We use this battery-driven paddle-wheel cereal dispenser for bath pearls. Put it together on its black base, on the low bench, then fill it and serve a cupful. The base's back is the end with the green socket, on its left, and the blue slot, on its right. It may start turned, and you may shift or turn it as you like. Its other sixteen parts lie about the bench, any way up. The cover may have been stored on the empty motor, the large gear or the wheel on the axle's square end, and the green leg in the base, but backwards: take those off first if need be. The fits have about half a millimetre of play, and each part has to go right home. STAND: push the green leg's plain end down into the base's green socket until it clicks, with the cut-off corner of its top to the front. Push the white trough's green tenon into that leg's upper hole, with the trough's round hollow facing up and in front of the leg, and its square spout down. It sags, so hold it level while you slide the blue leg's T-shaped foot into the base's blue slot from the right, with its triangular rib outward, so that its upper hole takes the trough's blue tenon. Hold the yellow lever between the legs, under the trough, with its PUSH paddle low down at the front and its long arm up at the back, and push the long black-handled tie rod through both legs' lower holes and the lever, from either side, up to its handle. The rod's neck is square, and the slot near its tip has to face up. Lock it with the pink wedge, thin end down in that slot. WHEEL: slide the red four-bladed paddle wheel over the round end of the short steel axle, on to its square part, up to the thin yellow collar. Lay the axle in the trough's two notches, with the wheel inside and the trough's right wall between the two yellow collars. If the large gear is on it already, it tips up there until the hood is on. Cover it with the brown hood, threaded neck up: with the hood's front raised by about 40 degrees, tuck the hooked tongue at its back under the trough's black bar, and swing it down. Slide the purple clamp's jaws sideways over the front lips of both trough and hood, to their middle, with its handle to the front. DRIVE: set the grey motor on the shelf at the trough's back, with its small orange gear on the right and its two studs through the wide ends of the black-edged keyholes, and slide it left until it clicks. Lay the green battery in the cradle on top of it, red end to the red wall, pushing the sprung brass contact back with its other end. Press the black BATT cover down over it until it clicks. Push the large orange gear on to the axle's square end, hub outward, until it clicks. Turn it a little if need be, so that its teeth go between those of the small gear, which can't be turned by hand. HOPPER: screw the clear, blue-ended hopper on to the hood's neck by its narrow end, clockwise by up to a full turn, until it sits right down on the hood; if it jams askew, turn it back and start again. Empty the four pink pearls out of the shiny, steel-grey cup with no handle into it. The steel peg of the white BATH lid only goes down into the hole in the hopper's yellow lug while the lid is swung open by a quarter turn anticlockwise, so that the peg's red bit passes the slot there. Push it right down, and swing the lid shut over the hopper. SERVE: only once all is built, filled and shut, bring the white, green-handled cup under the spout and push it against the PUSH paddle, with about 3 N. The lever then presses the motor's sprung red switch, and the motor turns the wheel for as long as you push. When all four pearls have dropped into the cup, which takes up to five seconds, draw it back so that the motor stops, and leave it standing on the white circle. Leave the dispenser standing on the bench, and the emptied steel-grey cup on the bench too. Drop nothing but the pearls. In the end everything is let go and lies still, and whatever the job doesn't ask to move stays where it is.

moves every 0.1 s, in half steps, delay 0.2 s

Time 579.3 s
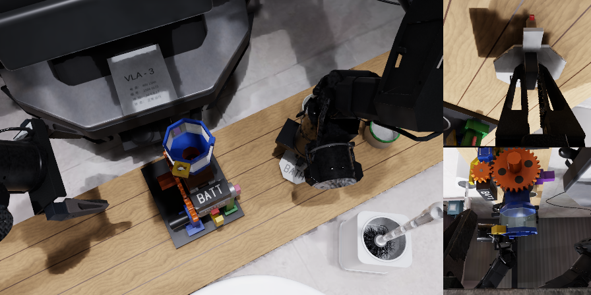C569 R456635293556579523460502591100 L536683314500600501587501451010

L478382448498522506492
L463398414497536509492
L454412392493546512492
L441420392493552514492
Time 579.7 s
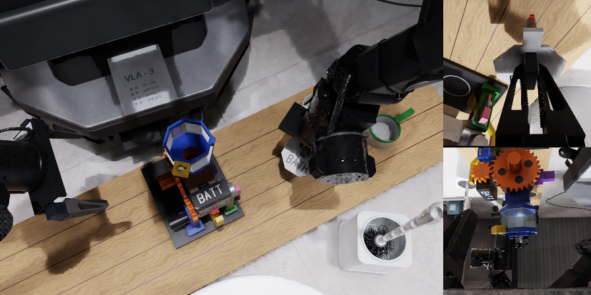C569 R456635293556579523460502591100 L533662309498600504581504442010

L433420402493554512492
L418412420491556514492
L404410436490558516492
L391416471493560514492
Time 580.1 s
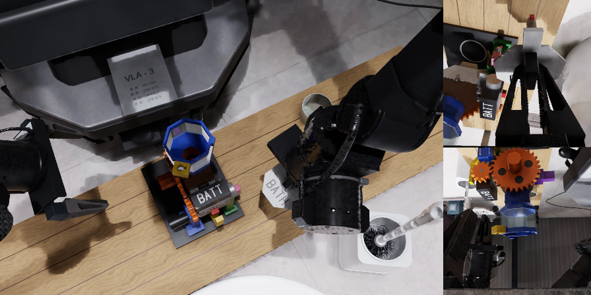C569 R456635293556579523460502591100 L523647291492600503555507416010

L384418490491558514492
L380422514491554514492
L380426525489550513492
L381430540490550511492
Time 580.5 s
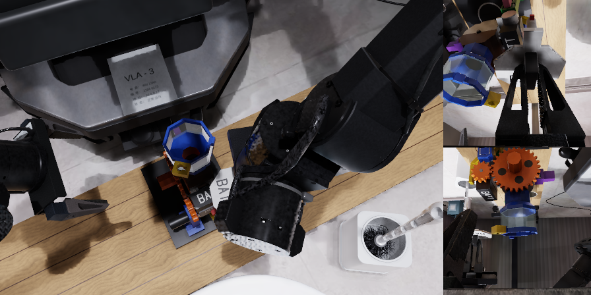C569 R456635293556579523460502591100 L504631286485599502517505402010

L381434547490548511492
L410484538492536510492
L440534525495522507492
L476546515499508502492
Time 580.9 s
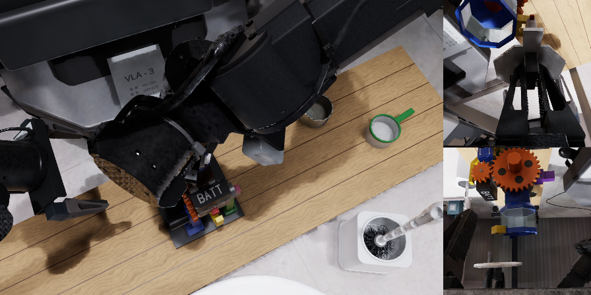C569 R456635293556579523460502591100 L483619292479598501485498401010

L492530510
L501512503
L501506498
hold
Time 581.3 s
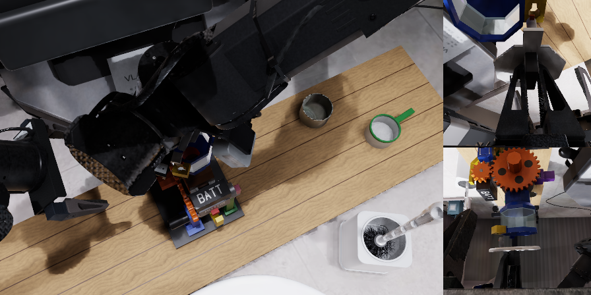C569 R456635293556579523460502591100 L477626295478597502478497402010

hold
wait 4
L500502500
L498504499
L501506498
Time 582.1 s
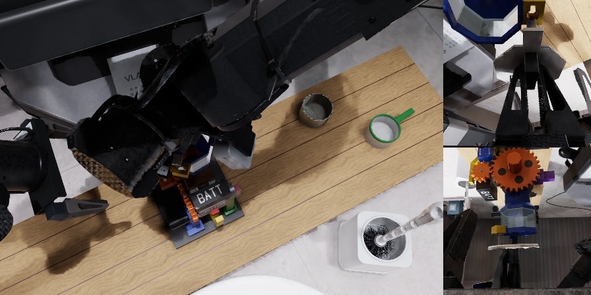C569 R456635293556579523460502591100 L477626295477597502479496402010

L501508498
L501510498
L500510500
L499510502
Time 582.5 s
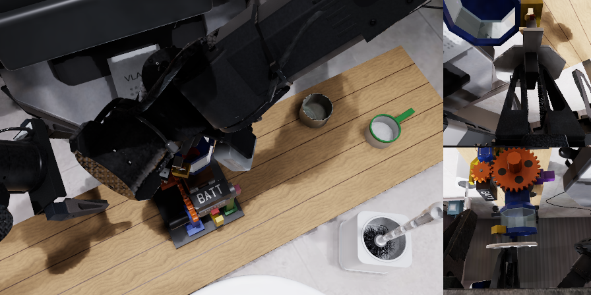C569 R456635293556579523460502591100 L478627294477597501479496402010

L499508502
L498510499
L500510500
L500510500
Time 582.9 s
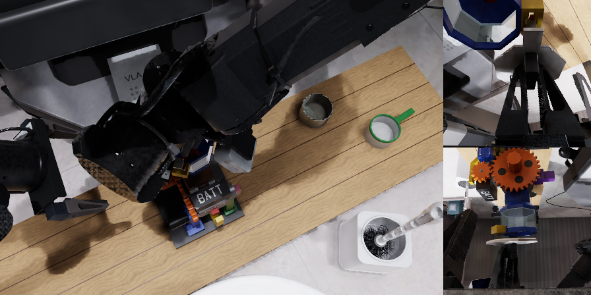C569 R456635293556579523460502591100 L478628294477597501479496402010

L500508500
L498506499
L498504499
hold
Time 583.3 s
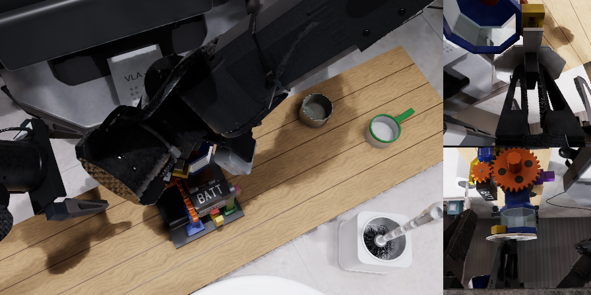C569 R456635293556579523460502591100 L478629294477597501479496402010

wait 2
L499506502
L499510502
L500514500
L500514500
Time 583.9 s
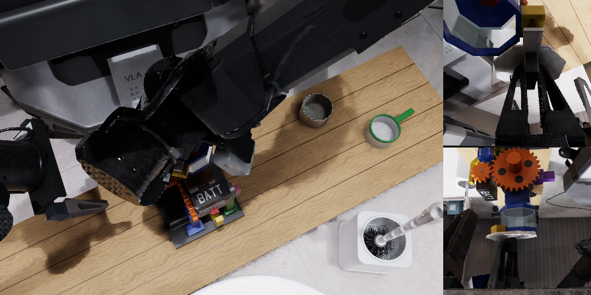C569 R456635293556579523460502591100 L478630294477597501479496402010

L502510501
L502504501
L502504501
L502504501
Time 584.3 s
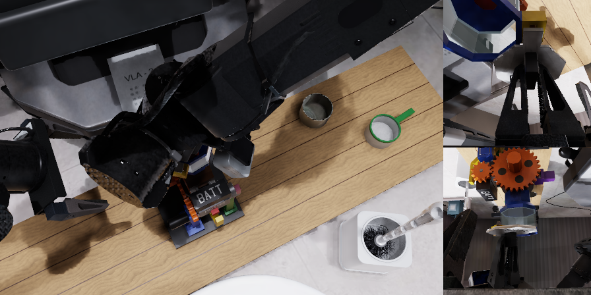C569 R456635293556579523460502591100 L477632294477597501479496402010

L502504501
L502504501
L502504501
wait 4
L502502507503526499492
L503500514503552499492
L505500515503562497492
L507500515503562497492
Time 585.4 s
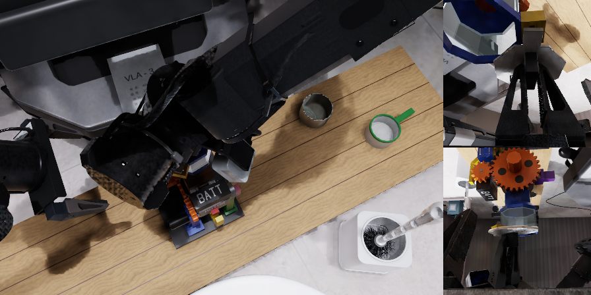C569 R456635293556579523460502591100 L478632295477597504466496406010

L506498513503562497492
L507498511503562497492
L507498511503562497491
L509498510501562496492
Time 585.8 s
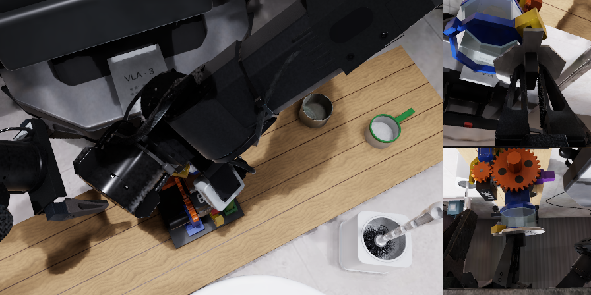C569 R456635293556579523460502591100 L480632298483597515428498430010

L509498510501564496492
L508498507501564496492
L509498505503564499492
L509496503503562499492
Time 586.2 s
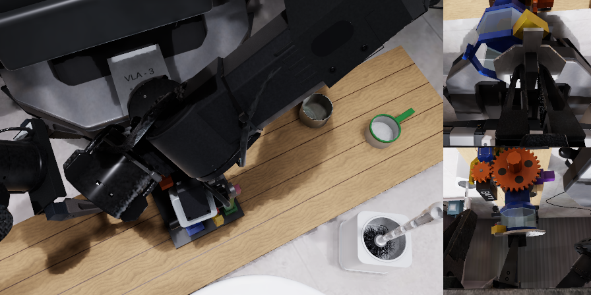C569 R456635293556579523460502591100 L483632299494597521405501469010

L512496502501562496492
L510498502501564496492
L504498501501536498492
L497498501500510500492
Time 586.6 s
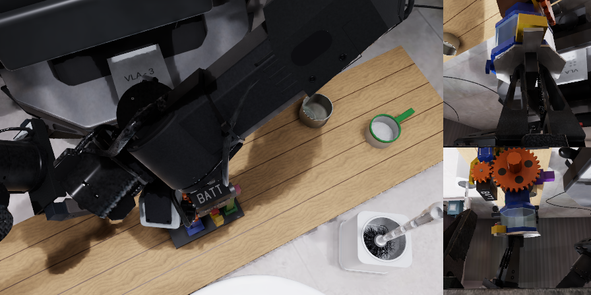C569 R456635293556579523460502591100 L486632300505597523401502514010

L497498501
L497498501
L497498501
L497498501
L497498501
L497498501
L497498501
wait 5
L499500502
L499498502500500500516
L499498502500500500516
L500498500500498500512
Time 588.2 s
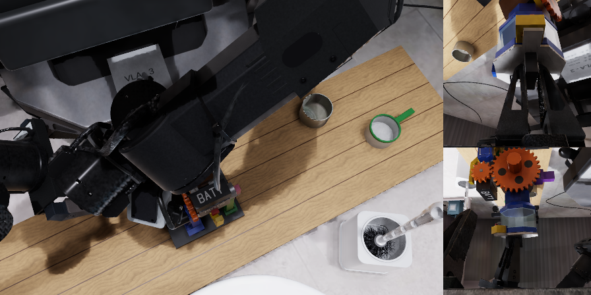C569 R456635293556579523460502591100 L486632300508597522403503524011

L503496497
L503496497
L503498497
L501498496
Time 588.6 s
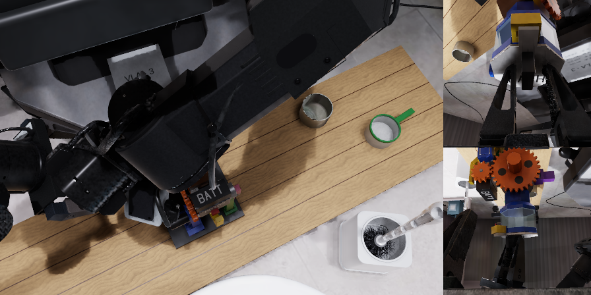C569 R456635293556579523460502591100 L486632300509597523403503525024

L501492496
L503488497
L501482496
L498476495
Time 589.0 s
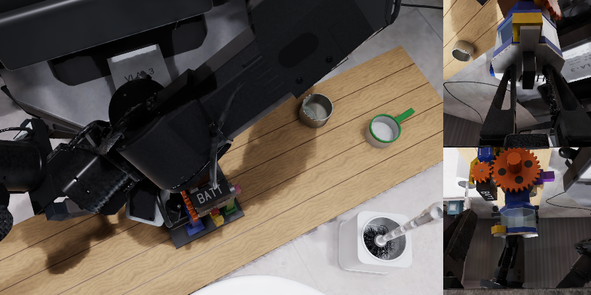C569 R456635293556579523460502591100 L486632300509597522403503524024

L493458489
L491444484
L490462488
L491488495
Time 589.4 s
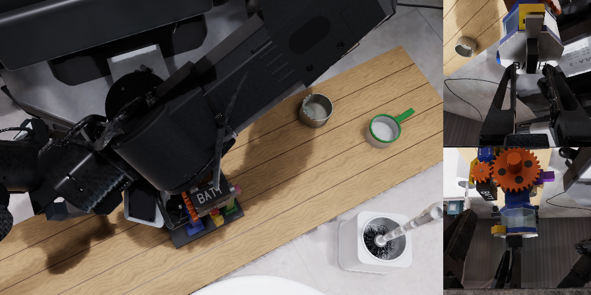C569 R456635293556579523460502591100 L487625299509597523403503524024

L497502501
L497504501
hold
hold
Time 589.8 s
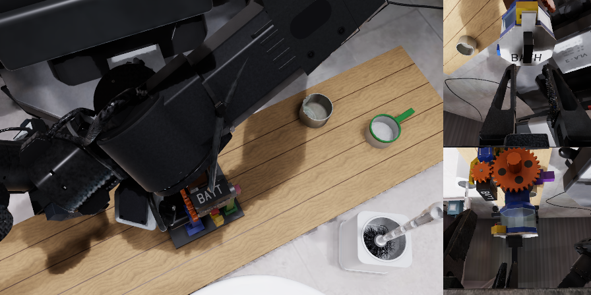C569 R456635293556579523460502591100 L486622297508597522403502524024

hold
hold
hold
hold
